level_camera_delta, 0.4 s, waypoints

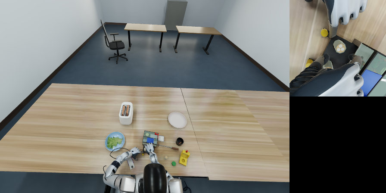R 59 1082 328, -8 98 19, -32 -20 93, 40, tips 9 72 136, 10 127 135, -5 80 89, -20 82 88, -33 86 82. L -17 1129 276, 36 88 -31, 67 -1 74, 70, tips -11 59 136, -14 146 129, 7 81 87, 20 83 85, 34 87 79. Camera 1147, 2 74 68, 100 -3 0

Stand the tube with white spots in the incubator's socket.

R484501507502498500504t500501500r500500500 L500500500500500500502t500500500i500500500
